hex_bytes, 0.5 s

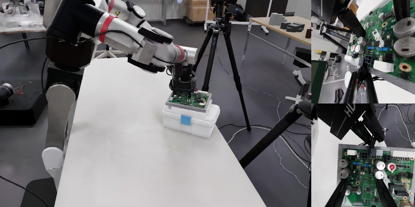R 130 581 1058, 9 95 30, 96 0 -29, 61. L 186 594 1151, 50 53 -69, -70 72 4, 15. Camera 749, 0 51 86, 100 0 0

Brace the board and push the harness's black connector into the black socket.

8008008008008008004E977D7DE7968017F7801FB4
